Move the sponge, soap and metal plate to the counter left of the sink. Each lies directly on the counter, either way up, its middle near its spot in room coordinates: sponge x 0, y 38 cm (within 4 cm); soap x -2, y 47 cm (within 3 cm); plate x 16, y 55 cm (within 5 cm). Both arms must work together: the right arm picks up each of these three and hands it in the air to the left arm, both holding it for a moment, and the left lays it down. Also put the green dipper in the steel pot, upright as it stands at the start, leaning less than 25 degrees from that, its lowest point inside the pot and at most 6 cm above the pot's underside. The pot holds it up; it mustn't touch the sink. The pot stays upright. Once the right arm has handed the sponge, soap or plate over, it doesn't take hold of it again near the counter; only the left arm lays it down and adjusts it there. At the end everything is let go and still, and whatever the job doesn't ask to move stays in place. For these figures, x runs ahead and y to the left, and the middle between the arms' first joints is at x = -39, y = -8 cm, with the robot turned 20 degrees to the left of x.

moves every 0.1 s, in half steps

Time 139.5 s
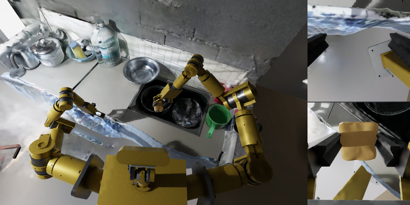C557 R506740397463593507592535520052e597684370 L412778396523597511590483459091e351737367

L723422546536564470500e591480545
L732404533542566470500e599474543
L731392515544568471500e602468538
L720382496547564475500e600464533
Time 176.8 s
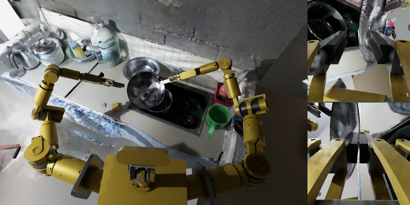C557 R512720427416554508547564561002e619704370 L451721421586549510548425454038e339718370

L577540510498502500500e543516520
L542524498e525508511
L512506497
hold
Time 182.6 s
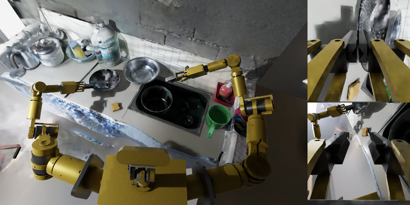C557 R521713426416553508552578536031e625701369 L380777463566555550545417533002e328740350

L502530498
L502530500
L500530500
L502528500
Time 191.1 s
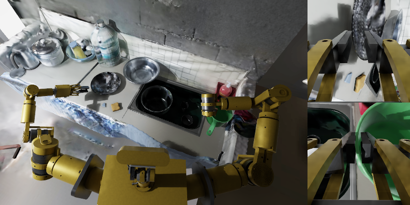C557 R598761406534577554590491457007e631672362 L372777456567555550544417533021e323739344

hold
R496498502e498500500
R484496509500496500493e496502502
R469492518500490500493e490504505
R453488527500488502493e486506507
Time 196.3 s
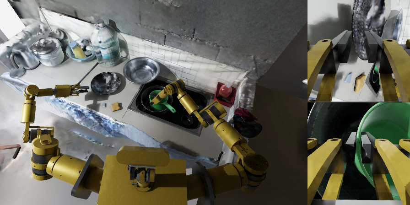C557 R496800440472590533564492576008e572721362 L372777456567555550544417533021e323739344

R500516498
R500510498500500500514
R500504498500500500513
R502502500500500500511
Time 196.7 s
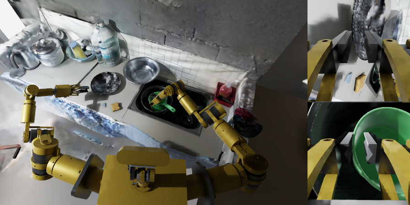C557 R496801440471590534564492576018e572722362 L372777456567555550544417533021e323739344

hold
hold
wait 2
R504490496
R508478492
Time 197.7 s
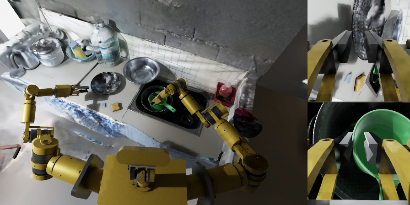C557 R498794437472590534564491577019e576723363 L372777456567555550544417533021e323739344

R510474493
R508474494
R508474494
R510474493
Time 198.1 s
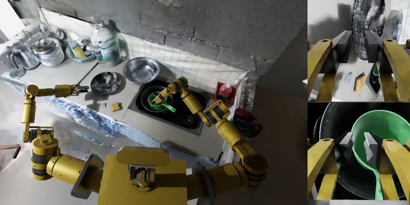C557 R500789435472590534564491577019e578723364 L372777456567555550544417533021e323739344

R510474491500500500525
R508474494500500500525
R508474494500500502516
R508474494
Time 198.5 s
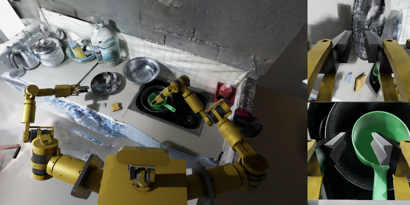C557 R501785434471590533563492577042e580722364 L372777456567555550544417533021e323739344

R508484498
R502494500
hold
hold
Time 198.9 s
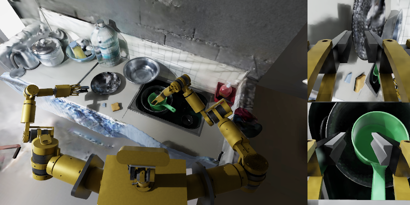C557 R502783433471590534564492577042e581722365 L372777456567555550544417533021e323739344

hold
hold
hold
hold
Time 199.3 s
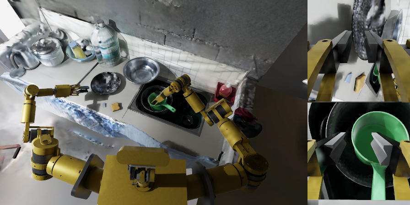C557 R502783433471590534564492577042e581722365 L372777456567555550544417533021e323739344

hold
hold
hold
hold
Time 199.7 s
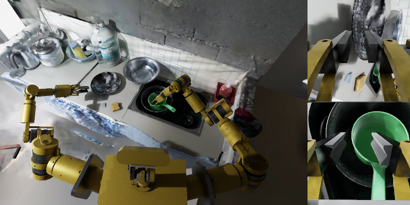C557 R502783433471590534564492577042e581722365 L372777456567555550544417533021e323739344

hold
hold
hold
hold
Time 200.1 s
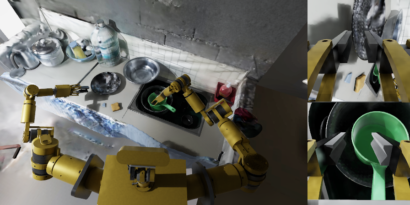C557 R502783433471590534564492577042e581722365 L372777456567555550544417533021e323739344

done
